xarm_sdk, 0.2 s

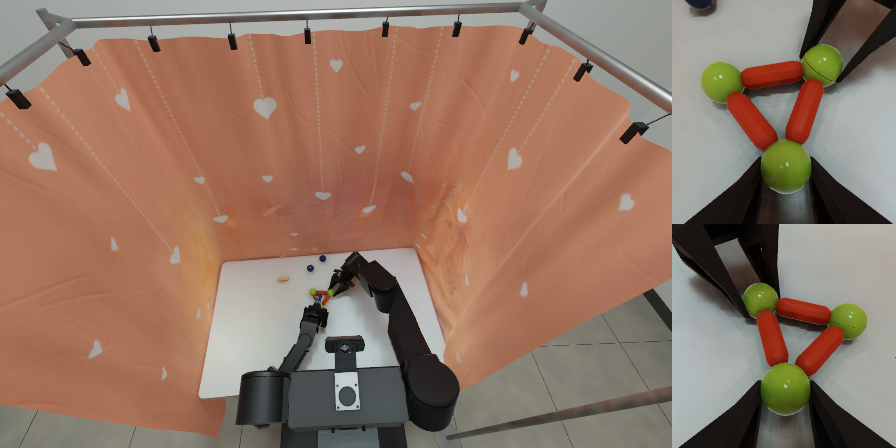R 479 29 25, -47 65 -59, 79 61 4, 33. L 399 87 18, 68 -18 -71, -26 -97 -1, 33. Camera -117 26 1252, 63 -2 -78, -3 -100 -1
right.set_servo_cartesian([478.7, 28.9, 24.7, 176.2, -53.7, 130.4])
right.set_gripper_position(282)
left.set_servo_cartesian([399.3, 87.1, 18.0, -179.5, -44.6, -15.4])
left.set_gripper_position(282)

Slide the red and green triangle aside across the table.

right.set_servo_cartesian([478.7, 28.8, 24.0, 176.3, -53.6, 130.4])
right.set_gripper_position(459)
left.set_servo_cartesian([399.6, 87.0, 18.2, -179.6, -44.6, -15.4])
left.set_gripper_position(221)
